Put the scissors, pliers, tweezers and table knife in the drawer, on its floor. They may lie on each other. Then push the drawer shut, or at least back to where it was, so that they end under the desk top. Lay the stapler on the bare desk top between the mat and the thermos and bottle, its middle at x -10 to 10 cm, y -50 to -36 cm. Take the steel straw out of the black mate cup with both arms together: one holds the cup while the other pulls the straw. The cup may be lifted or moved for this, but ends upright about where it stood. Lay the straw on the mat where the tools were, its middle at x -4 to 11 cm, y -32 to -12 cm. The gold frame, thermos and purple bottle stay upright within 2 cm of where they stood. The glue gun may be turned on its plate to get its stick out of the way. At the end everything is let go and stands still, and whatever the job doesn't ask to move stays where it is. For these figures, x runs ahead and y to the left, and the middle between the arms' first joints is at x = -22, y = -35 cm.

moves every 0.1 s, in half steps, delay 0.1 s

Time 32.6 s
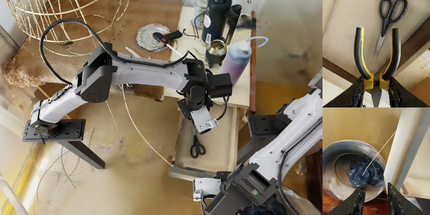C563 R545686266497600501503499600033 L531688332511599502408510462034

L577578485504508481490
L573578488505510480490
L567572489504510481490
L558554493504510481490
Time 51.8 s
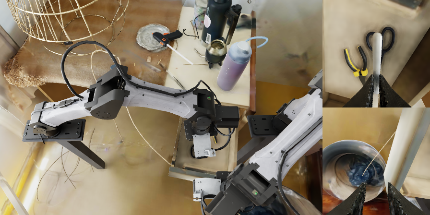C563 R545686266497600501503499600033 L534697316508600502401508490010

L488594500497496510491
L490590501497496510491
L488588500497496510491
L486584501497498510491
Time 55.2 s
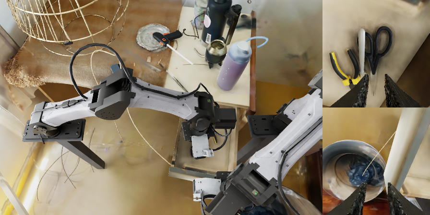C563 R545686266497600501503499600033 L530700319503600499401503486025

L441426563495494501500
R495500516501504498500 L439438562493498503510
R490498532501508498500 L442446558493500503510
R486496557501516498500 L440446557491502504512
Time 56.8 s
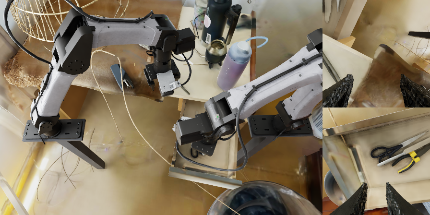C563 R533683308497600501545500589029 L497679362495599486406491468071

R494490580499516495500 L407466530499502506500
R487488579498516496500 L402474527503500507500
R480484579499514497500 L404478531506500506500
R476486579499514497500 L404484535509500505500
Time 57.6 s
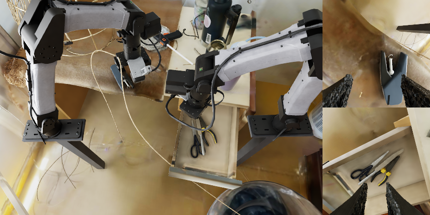C563 R527679336498600501565500576029 L471677373491599486410486458071

R483498579497516493500 L414490546518500501500
R483498579495514492500 L441490532513504501500
R483500579495516492500 L465488519511508502500
R486500573495514492500 L486488508509510501500
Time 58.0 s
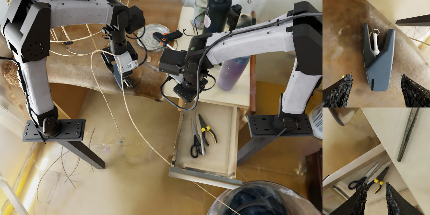C563 R523678349498600501573501569029 L461677379491599489412487454071

R491502562495512492500 L489490503507508500500
R493504550495510492500 L490490501507508500500
R499506529495506492500 L488490500506508501500
R502506524495504492500 L491490499504506500500
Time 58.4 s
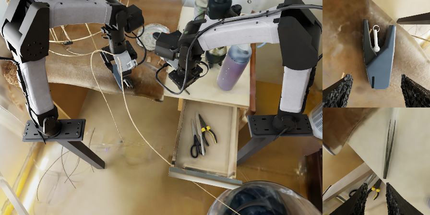C563 R520677359498600501578501563029 L461676379491599491411488455071

R501506522495504492500 L493492500
R499506525494506494500 L494498499
R499508525494506494500 L497502498
R501510522494504494500
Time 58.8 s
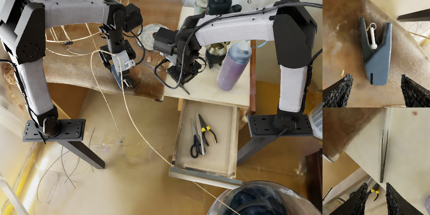C563 R520677362499600501580500561029 L460675379491599493410489457071

R500510519497504493500
R500508516496504495500
R499508518496504495500
R501508514496502495500
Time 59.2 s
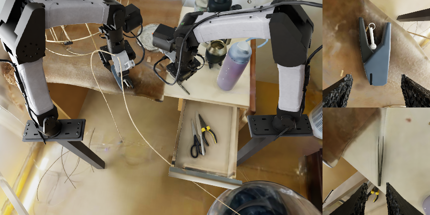C563 R519676365499600500581500559029 L460675379491599493410489457071

R501510510497502493500
R504512505495500492500
R503510502496500495500
R503510502496500495500
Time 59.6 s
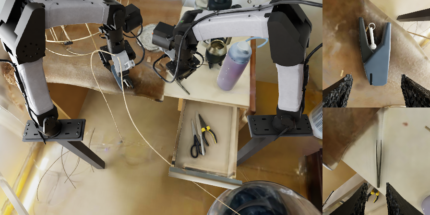C563 R519676366500600500581500558029 L460675379491599493410489457071

R503510502496500495500
R503510502496500495500
R503506502
hold
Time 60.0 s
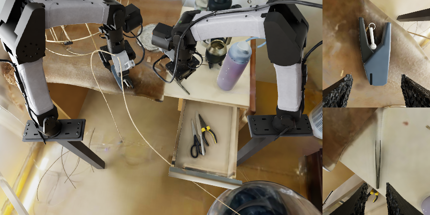C563 R519678366502600499581499558029 L460675379491599493410489457071

hold
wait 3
R499510502 L500506500
R498518503 L499510497498498496500
R497538505 L498522496496498491500
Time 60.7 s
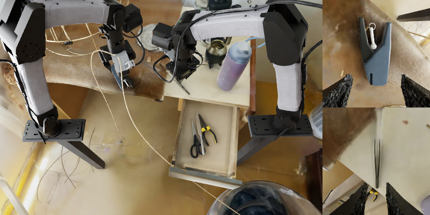C563 R520678366502600498581499559029 L460676379491599493410489457071

R496552507 L499526495494498487500
R497548505 L504518498495498485500
R501548503 L512516500497498482500
R501544503 L514518499495500481500
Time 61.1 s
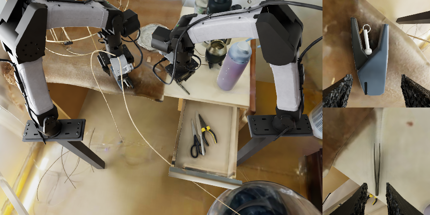C563 R519683366503600498581499558029 L458681378493599490411490455071

R501544503 L514520497495500481500
R501540503 L513514498496500484500
R502532501 L514512499498502485500
R502524501 L514510499497502486500
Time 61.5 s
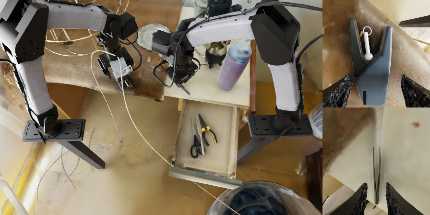C563 R519687367502600498581499558029 L458684377498599489411493454071

R503520499 L513512498497502489500
R505518499 L510514499497502489500
R505518499 L508516498496502491500
R505514499 L508512498496502491500
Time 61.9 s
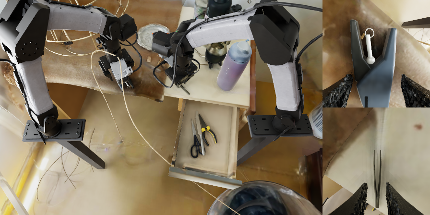C563 R519688367502600498581499559029 L459687377500599489411495454071

R500508500 L510506499495502492500
R499504502 L508504498497502493500
L507504497496502495500
L507504497496502495500
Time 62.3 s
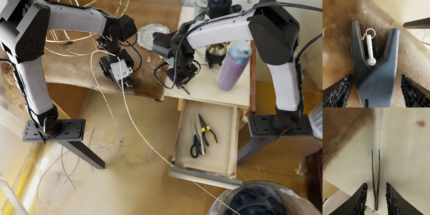C563 R519689367502600498581500558029 L459687377501599489411496454071

L505504496496502495500
L504504498495502497500
L502504497
hold
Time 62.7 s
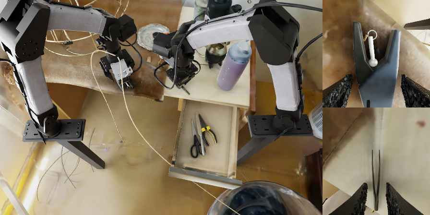C563 R519689367502600498581500558029 L460687377503599488411498455071

hold
hold
hold
hold
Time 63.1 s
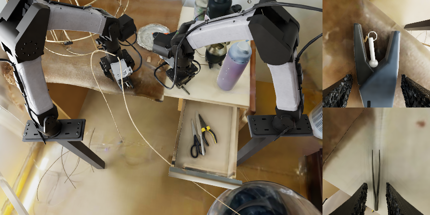C563 R519689367502600498581500558029 L460687377504599488411498455071

hold
hold
hold
R501502498500500500471 L499498502500500500460
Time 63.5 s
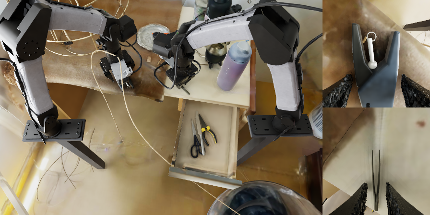C563 R519689367502600498581500558029 L460688377503599487411497455071

R501502498500500500471 L499498502500500500460
R503502499501500498490 L499498502500500500460
R505502499501500498491 L499498502500500500460
R504502498501500498491 L499498502500500500460
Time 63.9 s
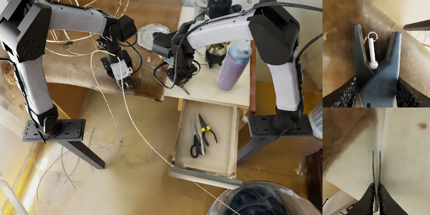C563 R519689367501600498581501558009 L460688377503599487411497455051

R504502498499500497491 L499498502500500500460
R505494499 L499492502
R505488499 L500488500
R508474495 L502476501
R511460493 L503466499
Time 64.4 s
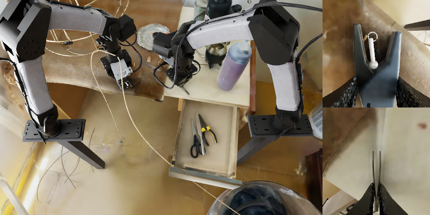C563 R519689367501600498581501558009 L460687377504599487411497455051

R524446487 L510454499
R537432481 L514446497
R553418471 L524436496
R557408467 L530432493
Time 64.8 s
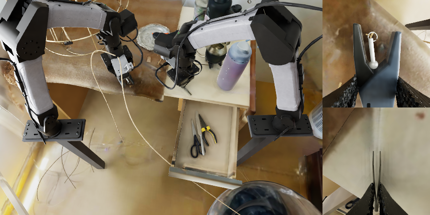C563 R523686365503600497581500558009 L462681380504599487411498455051

R542422476 L523448488
R525442485 L511470481
R514460492 L497488477495494504490
R511468493 L495492481495494504490
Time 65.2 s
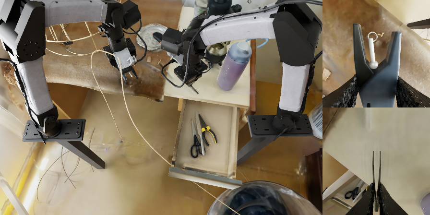C563 R526681363502600497581500558009 L465676380504599488410499457051

R511466493 L500492484
R508468495 L501492487
R504472498 L502492489
R500484500 L502494492
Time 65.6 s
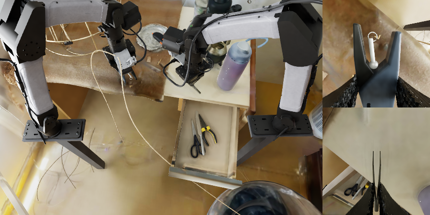C563 R528677362502600497581500558009 L464676379503599487411496455051

R497494501 L502494497
R493498503 L503494499
R493498503 L502494501
R493498503 L502494501
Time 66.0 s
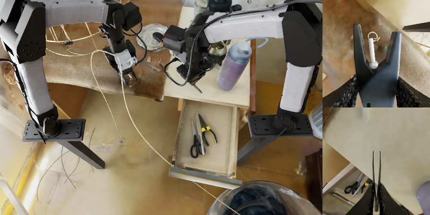C563 R529677361503600497581500558009 L465676378503599486411496454051

R492498505 L502494501
R492498505 L502494501
R492498505 L502494501
R496500502 L502494501
L500494500
L500494500
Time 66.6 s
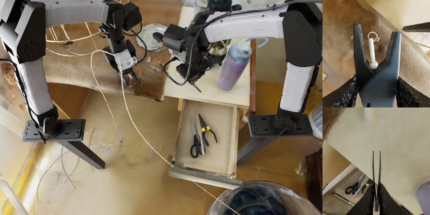C563 R528676362502600497581500558009 L465676378503599486411496454051

L500496500
hold
hold
hold
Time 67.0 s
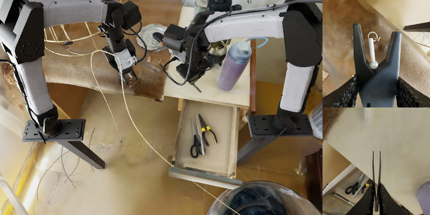C563 R528676362502600498581500558009 L465675378503599487411497454051

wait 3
R503506488
R507510474
R514518450501502498491
R521524426
R521520415503502499491 L518504497500494500490
R517518417504504500491 L538504495501490498490
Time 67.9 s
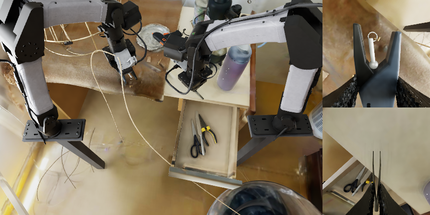C563 R531680352505600497580498560009 L465675378503599487411497454051

R517520421504508500491 L565506493501482498490
R519522423503508499491 L584506497500474496490
R521524422503510499491 L596514500499468497490
R522524420503510499491 L594526499496464500490
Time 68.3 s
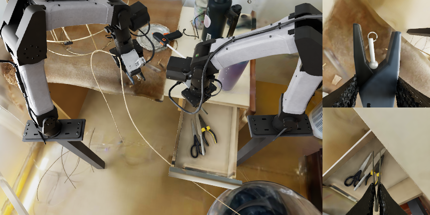C563 R534683339507600499580495560009 L476672375507599489414500449051

R522524420503510499491 L594530499496460500490
R524524421503510499491 L594528499496460500490
R526526422502510497491 L594526499498456499490
R529528424503508495491 L596526500498454499490
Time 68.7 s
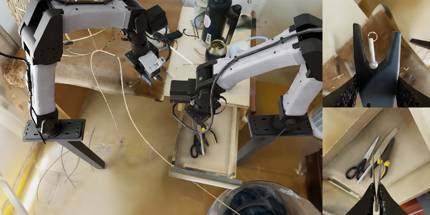C563 R537687326509600500580493560009 L490674373509599490423501437051

R532534428503508495491 L595528497497448498490
R540540430501510494491 L594530499498446496490
R545548434501510494491 L594532499498442496490
R547552433500510496491 L598532501498438496490
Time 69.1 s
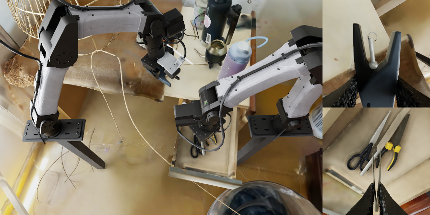C563 R540691314510600502580491559009 L503674370513599492438501422051

R547554433499510495491 L601532503500444496490
R547556433499510495491 L600532504501448498490
R546558435497510493491 L588536504500460500490
R546560439497510493491 L578540507501468503490
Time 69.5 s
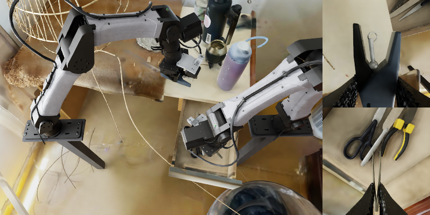C563 R545697304509600503580491559009 L520675368519598494456503410051

R536546459497510493491 L545540511501478505490
R530548474495510492491 L524548514503484507490
R526550483495508492491 L511552516503488507490
R529546487496506491491 L512548519504490505490
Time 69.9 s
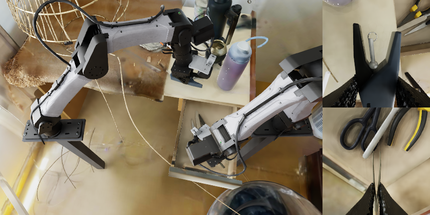C563 R547703299508600504582491557009 L525677367518598494462501407051

R532546489496504491491 L515554518505492503490
R527542490495504492491 L515554518506494501490
R529542494496502491491 L515552518506494501490
R529540494496502491491 L513554517506496501490
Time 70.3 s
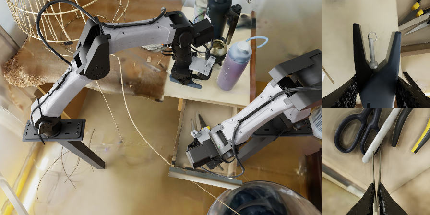C563 R547708299508600504582491556009 L524679367517598493463500407051

R529530494496502491491 L513554517506496501490
R531522495496500491491 L513560517506496501490
R533518496497500489491 L515562518507496500490
R534516497497500489491 L516564519507496500490
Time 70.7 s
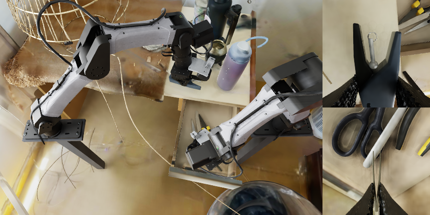C563 R546709298507600503583492556009 L524680367516599493464499407051

R536516498497500486491 L518564520507496500490
R536516498497500486491 L521554520507496497490
R532514498497500489491 L519552519507496497490
R523508497498500492491 L516550519507496500490
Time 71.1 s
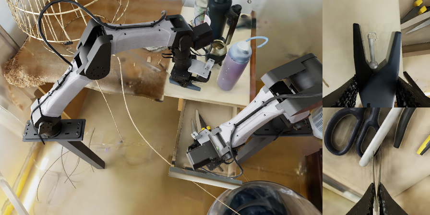C563 R548711298509600503582491556009 L524682367516599493464499407051

R520508498498500492491 L516546519507496500490
R520506498498500492519 L516544519507496500522
R519506500498500492519 L516544519505496499522
R514504499499500495515 L516538517505496499519
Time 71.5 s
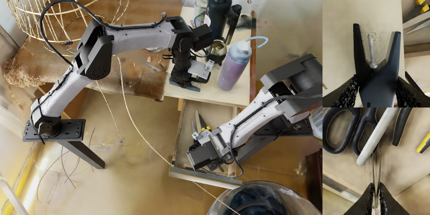C563 R551712298513599502582488556026 L524685367515599494464500407070

R497496501 L513526513
R490494501 L508514510
R490494501 L506502506
R490494501 L504498505
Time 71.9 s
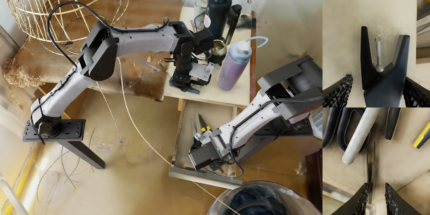C563 R552712298514599501582488556027 L525689369516599496465501406071

R490494501 L503498502
R490494501
R490494501
R490494501
R491494499
R491494499
R493494500
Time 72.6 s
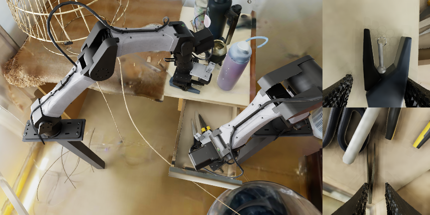C563 R552712298514599501582488556027 L526688369516599497465503406071

R493496500
R495498501
R496500502
R496500502
